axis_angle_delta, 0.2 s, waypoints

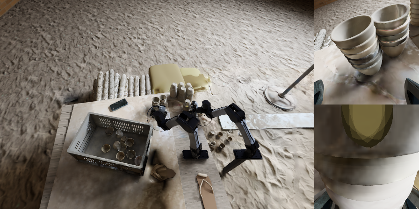R 439 214 2, 32 89 -32, 94 -34 -1, 77. L 374 504 88, 94 12 -32, 2 -95 -31, 96. Camera -426 542 1255, 59 -2 -81, -2 -100 2

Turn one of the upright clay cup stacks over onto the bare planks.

right position: -0.1 -0.4 0.0; rotation: -0.19 -0.10 -0.98 0.5; gripper: 9.0
left position: 1.8 0.9 -1.1; rotation: -0.72 -0.19 -0.67 8.1; gripper: 9.1
